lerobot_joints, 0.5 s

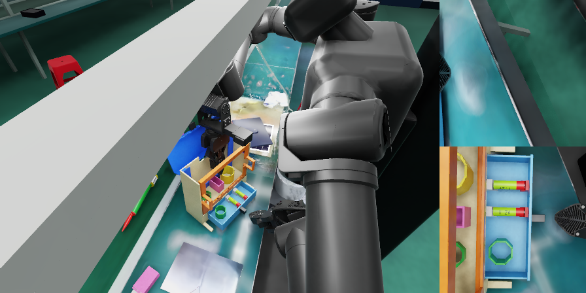R joints -91 -23 111 -120 -2 24 65, 273 49 155, -11 7 -99, 30 95 4, 0. L joints 22 60 -62 -137 -146 -18 -49, 120 92 34, 56 -29 -77, 46 89 0, 0. Camera 47 545 788, 29 -67 -69, -92 -40 0
{"right_j1.pos": -90.7, "right_j2.pos": -22.9, "right_j3.pos": 110.5, "right_j4.pos": -119.8, "right_j5.pos": -2.1, "right_j6.pos": 23.7, "right_j7.pos": 65.1, "right_grip.pos": 0, "left_j1.pos": 21.7, "left_j2.pos": 60.0, "left_j3.pos": -62.1, "left_j4.pos": -136.9, "left_j5.pos": -145.5, "left_j6.pos": -17.7, "left_j7.pos": -48.7, "left_grip.pos": 0}

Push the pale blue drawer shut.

{"right_j1.pos": -86.5, "right_j2.pos": -22.0, "right_j3.pos": 111.8, "right_j4.pos": -117.1, "right_j5.pos": 1.2, "right_j6.pos": 23.2, "right_j7.pos": 64.1, "right_grip.pos": 0, "left_j1.pos": 21.7, "left_j2.pos": 60.0, "left_j3.pos": -62.1, "left_j4.pos": -136.9, "left_j5.pos": -145.5, "left_j6.pos": -17.7, "left_j7.pos": -48.7, "left_grip.pos": 0}
